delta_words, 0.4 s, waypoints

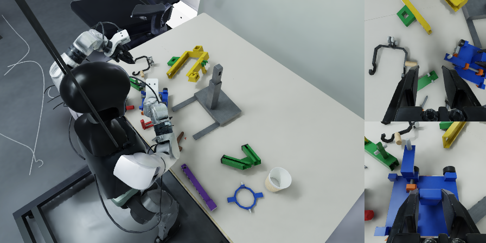R -111 756 591, 1 59 81, 100 -1 -1, 26. L -206 663 710, 64 74 20, 37 -7 -93, 31. Camera 824, 0 85 52, 100 0 0

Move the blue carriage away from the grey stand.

R right 3 down 6 near 1 tipaway 0 close 26 L right 0 tipaway 0 open 1
